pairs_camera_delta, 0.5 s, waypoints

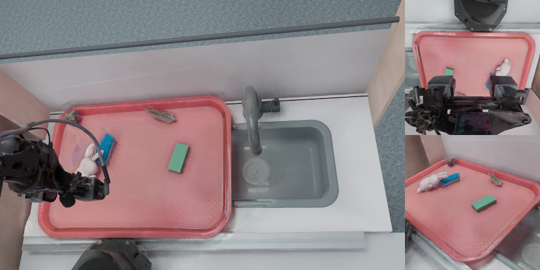R -187 81 512, 20 34 92, -98 7 18, 45. Camera 711, -20 -38 -90

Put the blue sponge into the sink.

position x=-6 y=-26 z=+61 rotation rx=-7.9 ry=-1.0 rz=+5.9
